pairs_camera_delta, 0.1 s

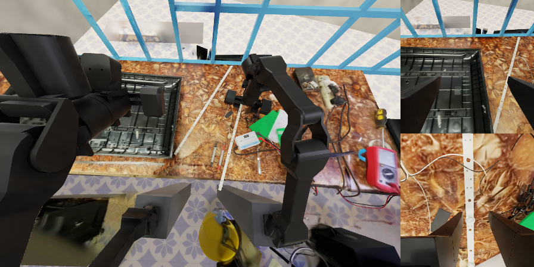R 196 -105 595, 0 36 93, 94 31 -12, 32. L -168 -109 333, 5 -53 84, 100 7 -2, 86. Camera 561, -1 -32 -95

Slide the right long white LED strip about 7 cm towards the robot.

R: position x=-1 y=-2 z=+1 rotation rx=-0.1 ry=+0.0 rz=-0.1 grip=+1
